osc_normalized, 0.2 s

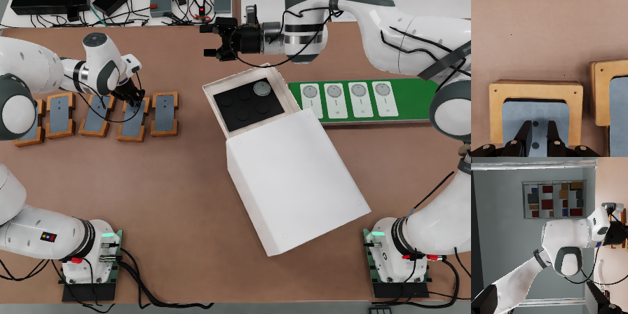R 525 111 400, -1 100 0, -1 0 -100, 89. L 534 430 54, -1 1 -100, -6 -100 -1, 19. Camera -76 3 1047, 35 2 -94, -1 -100 -2

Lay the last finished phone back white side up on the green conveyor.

[0.000, 0.000, 0.000, 0.000, 0.000, 0.000, -1.00, -0.033, -0.190, 0.005, -0.004, 0.000, 0.040, 0.05]
